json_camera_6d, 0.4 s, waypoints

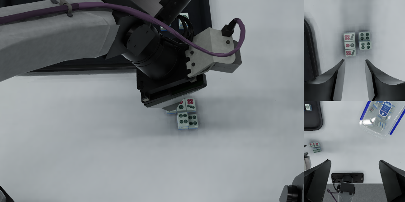R 270 -172 533, -1 -6 100, 100 1 1, 87. L 33 -10 729, 52 39 76, 4 88 -48, 34. Camera 717, 1 -43 -90
{"right": {"position": [0.270, -0.172, 0.533], "rotation": [0.013, -0.998, -0.060, 1.000, 0.013, 0.007], "gripper": 0.087}, "left": {"position": [0.033, -0.010, 0.729], "rotation": [0.852, -0.281, -0.442, 0.039, 0.876, -0.480], "gripper": 0.034}}

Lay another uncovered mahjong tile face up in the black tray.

{"right": {"position": [0.269, -0.172, 0.533], "rotation": [0.014, -0.998, -0.060, 1.000, 0.013, 0.007], "gripper": 0.087}, "left": {"position": [0.057, 0.011, 0.719], "rotation": [0.829, -0.299, -0.472, 0.082, 0.901, -0.427], "gripper": 0.036}}
